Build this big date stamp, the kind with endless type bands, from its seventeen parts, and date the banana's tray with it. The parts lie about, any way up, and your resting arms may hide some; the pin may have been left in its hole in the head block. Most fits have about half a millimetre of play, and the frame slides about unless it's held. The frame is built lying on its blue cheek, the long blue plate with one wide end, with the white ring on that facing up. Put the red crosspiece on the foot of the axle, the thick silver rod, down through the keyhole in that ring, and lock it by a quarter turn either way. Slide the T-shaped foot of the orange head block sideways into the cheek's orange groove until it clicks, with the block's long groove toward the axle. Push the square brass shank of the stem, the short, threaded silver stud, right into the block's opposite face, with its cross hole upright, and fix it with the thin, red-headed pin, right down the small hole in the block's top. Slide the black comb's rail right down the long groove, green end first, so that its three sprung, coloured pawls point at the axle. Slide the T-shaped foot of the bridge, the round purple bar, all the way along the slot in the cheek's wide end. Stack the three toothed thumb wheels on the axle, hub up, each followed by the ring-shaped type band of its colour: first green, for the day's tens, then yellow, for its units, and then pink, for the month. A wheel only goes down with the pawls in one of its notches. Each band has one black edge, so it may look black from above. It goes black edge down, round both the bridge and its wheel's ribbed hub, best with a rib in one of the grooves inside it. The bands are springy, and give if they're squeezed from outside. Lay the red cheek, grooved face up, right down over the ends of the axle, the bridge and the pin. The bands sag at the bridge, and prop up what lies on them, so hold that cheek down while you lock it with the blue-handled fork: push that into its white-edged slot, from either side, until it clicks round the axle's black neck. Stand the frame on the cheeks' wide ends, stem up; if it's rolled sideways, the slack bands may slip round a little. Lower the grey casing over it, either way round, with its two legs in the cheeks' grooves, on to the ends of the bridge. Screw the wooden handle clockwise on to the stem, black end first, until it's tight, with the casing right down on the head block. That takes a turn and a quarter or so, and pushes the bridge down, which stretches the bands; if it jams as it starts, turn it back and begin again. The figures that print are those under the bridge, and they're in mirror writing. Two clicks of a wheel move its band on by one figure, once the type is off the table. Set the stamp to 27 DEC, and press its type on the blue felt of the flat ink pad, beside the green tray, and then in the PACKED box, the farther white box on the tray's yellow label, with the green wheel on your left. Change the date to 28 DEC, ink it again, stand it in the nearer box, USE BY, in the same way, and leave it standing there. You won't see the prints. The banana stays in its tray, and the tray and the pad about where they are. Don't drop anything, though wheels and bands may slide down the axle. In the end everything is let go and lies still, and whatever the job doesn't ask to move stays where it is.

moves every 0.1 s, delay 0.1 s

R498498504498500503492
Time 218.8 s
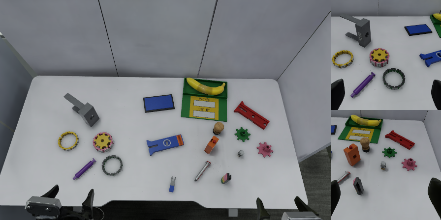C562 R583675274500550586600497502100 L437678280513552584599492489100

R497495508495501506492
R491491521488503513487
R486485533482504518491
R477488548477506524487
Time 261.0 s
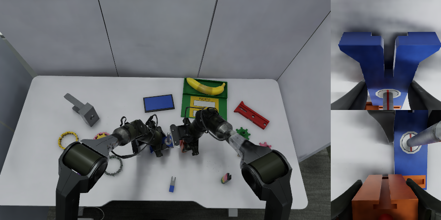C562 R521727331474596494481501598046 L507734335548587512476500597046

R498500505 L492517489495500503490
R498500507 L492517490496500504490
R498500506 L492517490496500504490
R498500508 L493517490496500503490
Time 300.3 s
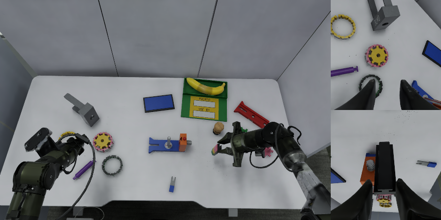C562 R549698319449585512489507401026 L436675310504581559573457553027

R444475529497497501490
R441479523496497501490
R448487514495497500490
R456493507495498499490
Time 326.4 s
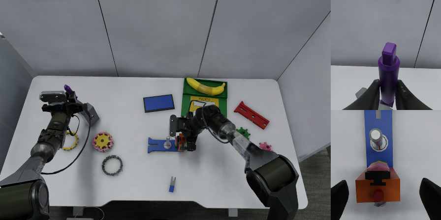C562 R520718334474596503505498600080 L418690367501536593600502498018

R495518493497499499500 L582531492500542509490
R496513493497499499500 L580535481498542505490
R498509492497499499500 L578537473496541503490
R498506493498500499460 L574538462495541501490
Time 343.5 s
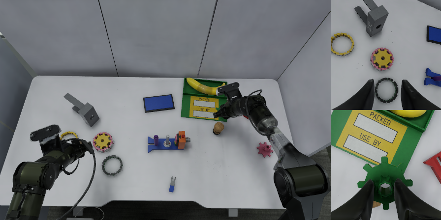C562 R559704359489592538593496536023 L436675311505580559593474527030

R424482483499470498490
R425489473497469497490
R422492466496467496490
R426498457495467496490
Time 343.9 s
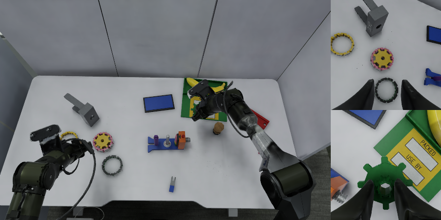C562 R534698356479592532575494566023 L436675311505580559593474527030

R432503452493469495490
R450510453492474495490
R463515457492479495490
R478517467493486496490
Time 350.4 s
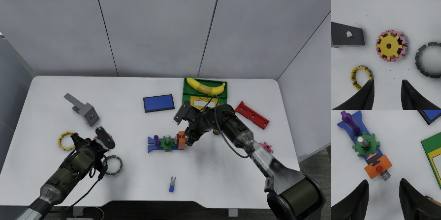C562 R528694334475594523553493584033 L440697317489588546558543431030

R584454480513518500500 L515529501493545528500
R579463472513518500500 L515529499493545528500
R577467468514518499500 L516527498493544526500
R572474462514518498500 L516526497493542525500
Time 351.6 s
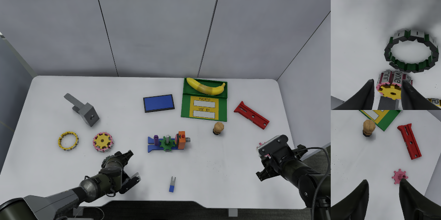C562 R581673307497580559583469546033 L458719315487587548418518445030

R504497500 L509518489495528515500
R503497500 L505514491496520511500
R503497500 L502510493497514508500
R502497500 L500507495498509505500
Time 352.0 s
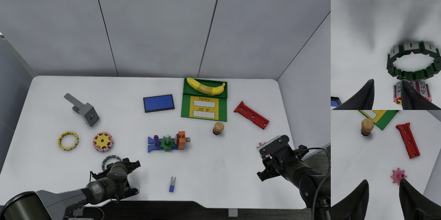C562 R582673307498580560584469545033 L462723312489587547405505469030

R501498500 L498506496499505504500
L497505496499504504500
L497505496499503503500
L497505496499502503500
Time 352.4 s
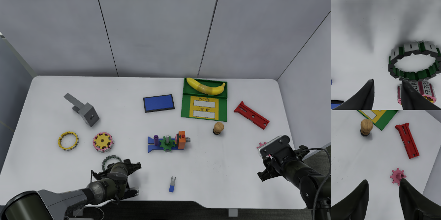C562 R582672307498580560584468545033 L463724312489587548404503474030

L497504497
L499502499
hold
hold
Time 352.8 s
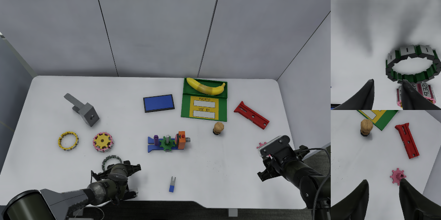C562 R582672307498580560584468545033 L463725311489587547403500476030

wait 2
L499502501
L498505503
L497511506
L497515509
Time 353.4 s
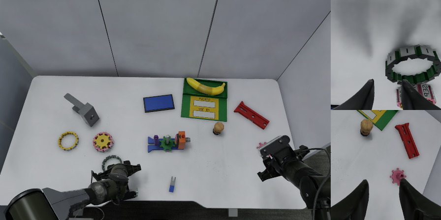C562 R582672307498580560584468545033 L462726311488587547403500476030

L497515509
L498513508
L499511507
L499510506
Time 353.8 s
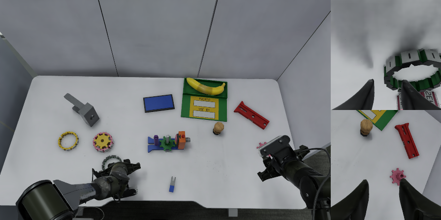C562 R582672307498580560584468545033 L461730314488587547403499476030

L499509505
L500506504
L500506504
L499507504
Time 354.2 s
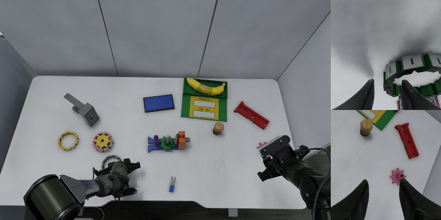C562 R582672307498580560584468545033 L461733315488587547403499476030

L500505504
L500503503
L501501502
L501500501500499499470
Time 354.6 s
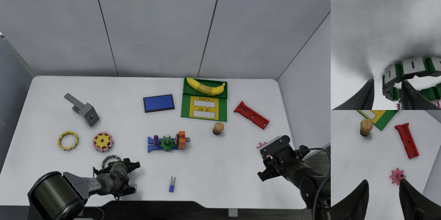C562 R582672307498580560584468545033 L461735316488587547403499476030

L501500501500499499470
L500500501500499499483
L500500501500499499493
L501500501500499499493
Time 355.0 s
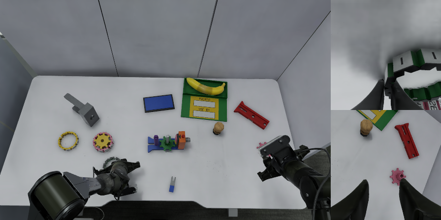C562 R582672307498580560584468545033 L461735316488587547403499476008

L501500501500499499493
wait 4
R503498505502499497505 L501497501
R506495510504498494505 L500494500
R514488523510495484508 L501485500
R520482534515493477506 L501476501
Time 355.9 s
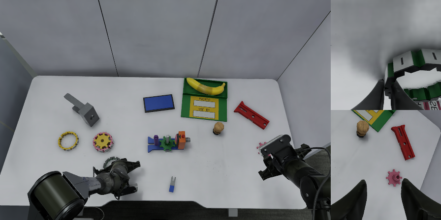C562 R584670309501578563582463544039 L461734316488588547403500475008

R520473544520489470508 L508472504501500494493
R517469550521486466505 L513473505501499490493
R506466550522482465508 L529474510502498479493
R496464548522480465506 L544473514503498469493
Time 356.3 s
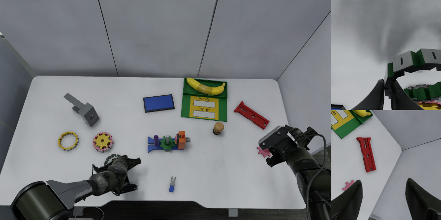C562 R590661322515559579559431541049 L464727317494588547404507474008

R482467543520476466508 L556465517504499460493
R471470540518474467505 L561457518504500456493
R460475533517472468508 L560445517504501454493
R453478529517470469506 L557435515504502453493
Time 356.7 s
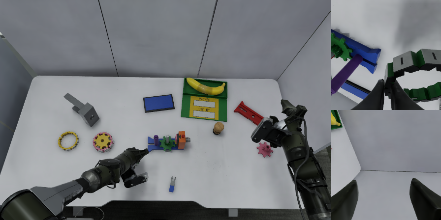C562 R584649337509533594511406532060 L483715323534581549418551473008

R449481523517470470508 L551424510504505453493
R447483519518471470505 L547417505504508454493
R445484514520472470508 L539411497504511456493
R444485510522473470506 L533407492504512457493
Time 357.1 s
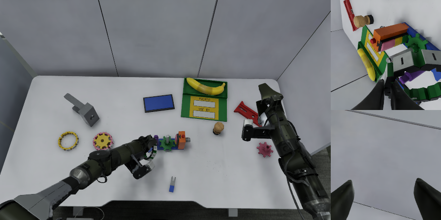C562 R569643344487517598475404514069 L496695326567557548447582476008

R442488503523473472508 L524415486504513463493
R441491498522472475505 L517424483504513469493
R437500488521469476508 L510435481503512475493
R434507481519467476506 L506442480503512478493
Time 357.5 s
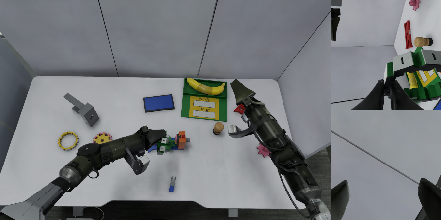C562 R551639345459502591447418478078 L503670322589525538480596482008

R434517471516464477508 L503456483503509484493
R436524465514463478505 L502467486502507489493
R442532457512462478508 L501479491502504494493
R447537451511461479506 L500486494502502496493
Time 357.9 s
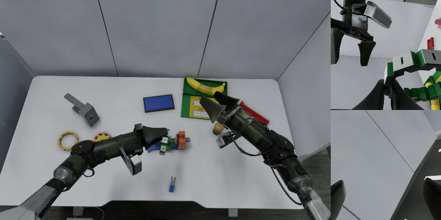C562 R527644334423503564446443438089 L504658318595510530495599484008

R458540448509462481508 L500491496502501498493
R465540447508464482505 L500492497
R476536454506469485506 L500492497
R483532460504474488500 L500492497
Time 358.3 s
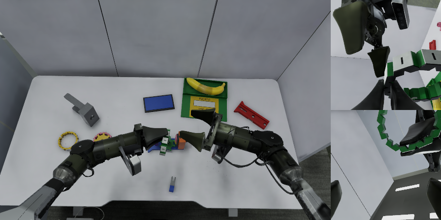C562 R515654319407515532464458417097 L504657318595509530495599484008

R491523473502482492500 L500493498
R495517482501488495500 L500495499
R497510492500495497500 L500497499
R498506498
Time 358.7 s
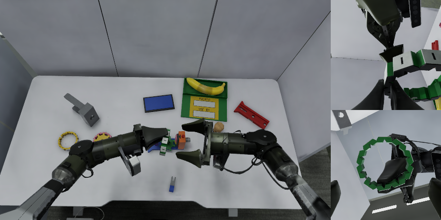C562 R512661309403523513479464409100 L504656317595508529496599486008

R499504501
R499504502
R499504502
R499503503
R499503503
R500503503
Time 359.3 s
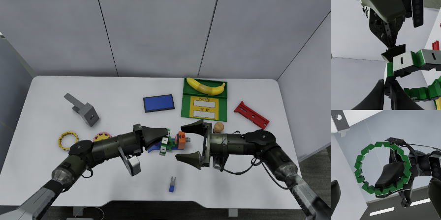C562 R511661309403524511480464409100 L504655317595508529496599486008

R500502502
R500501502
hold
hold
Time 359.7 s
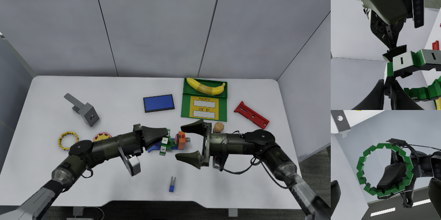C562 R511662309404524512480464409100 L504655317595508529496599486008

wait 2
R498501500499500501500
R495502500
R489504500498500501500
R485506500497500501500
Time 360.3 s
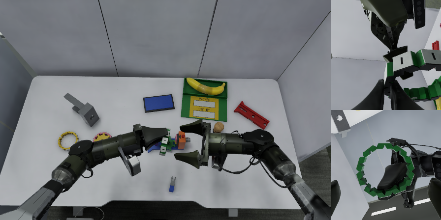C562 R510662309403523512480462410100 L504655317595508529496599486008

R485506500497501502500
R486505501
R489503501
R491503501
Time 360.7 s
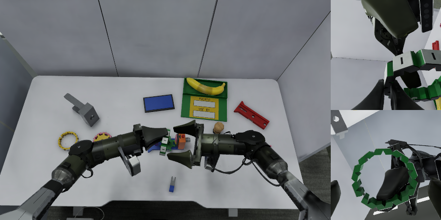C562 R505664310403522512480460411100 L504655317595508529496599486008

R491502501
R494501501
R494500501
R493499502
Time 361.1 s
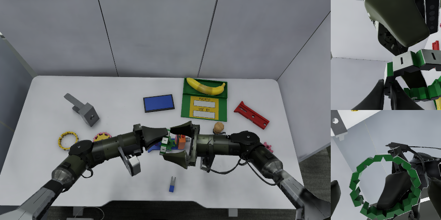C562 R503665310403522512480459411100 L504655317595508529496599486008

R494499501
R497498501
R499498501501500501462
R500498501501500500462
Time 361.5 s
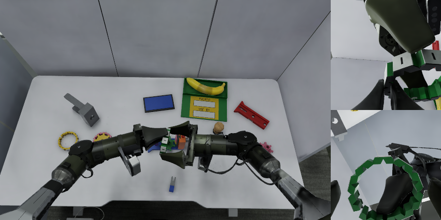C562 R501666310403522512480459411093 L504655317595508529496599486008

R500498501501500500475
R500497501501500501494
R500497501 L501502500
R500497501 L501502500
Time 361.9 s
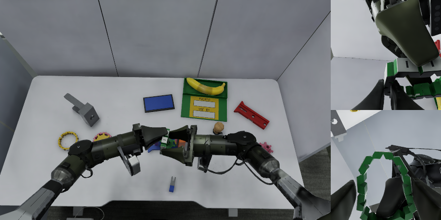C562 R501666310403522511480459411063 L504655317595507530497599486008

R500497500 L501502500
R500497500
R500497501 L501502500
R500497500
R500498500
R500498500
R500498500
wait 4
L500501500500500500514
L500501500500500500514
L500501500500500500511
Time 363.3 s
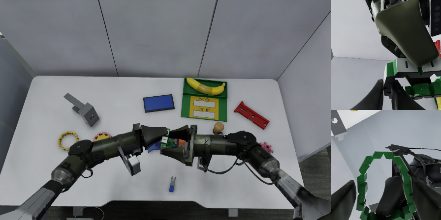C562 R501665310403521512480459411063 L504655317595507529497599486019

hold
R501502499
R501502499
R501502499
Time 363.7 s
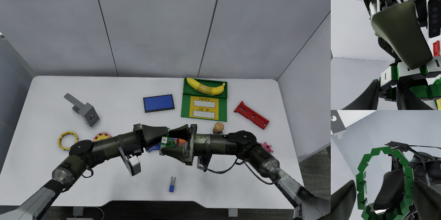C562 R501665310403521512480459411063 L504655317595507529497599486020

R500502499
R500502499
L497500500
L495500501
R500502499500500499493 L490499501
R500501499500500499493 L486499500
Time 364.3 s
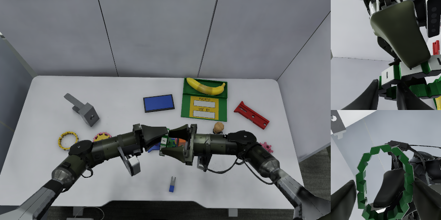C562 R501665310403521512480459411061 L504655318595507530497599486020

L483499497
L483498495499501501500
L485497494
L488496494
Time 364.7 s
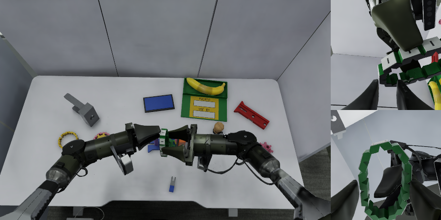C562 R501665310403521512480460411056 L498656318595508530497599485020

L490497494
L492496494501500500500
L493496494
L492496495
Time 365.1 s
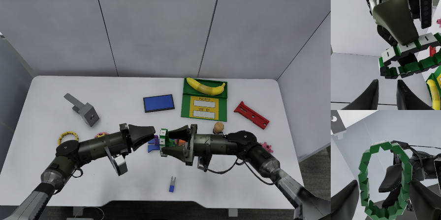C562 R501665310403522512480460411056 L495656318595508531496599485020

L493497495
L495497495
L498497496
L499497496
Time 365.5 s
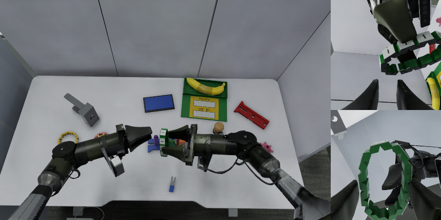C562 R501665310403522512480460411056 L493656317595508531497599485020

L499497497
L500497497
L500497497
L500498498
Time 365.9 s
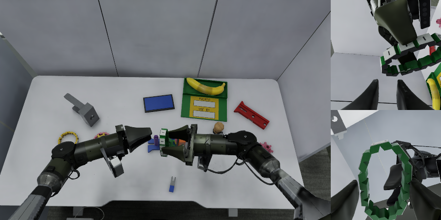C562 R501665310403522512480460411056 L493655316595508531496599485020

hold
hold
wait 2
R499498508499503501500 L497497507500496500500
R498496515498506502500 L493494514501492499500
